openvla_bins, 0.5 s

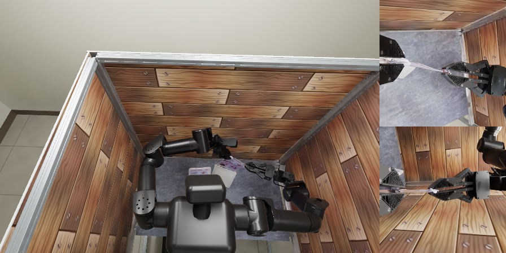R 365 249 1276, -92 -26 29, 38 -79 48, 9. L 249 192 1273, 54 50 68, -22 86 -46, 9. Camera 1630, 1 -51 -86

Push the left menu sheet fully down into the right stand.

128 130 130 128 128 128 0 127 130 130 127 128 128 0
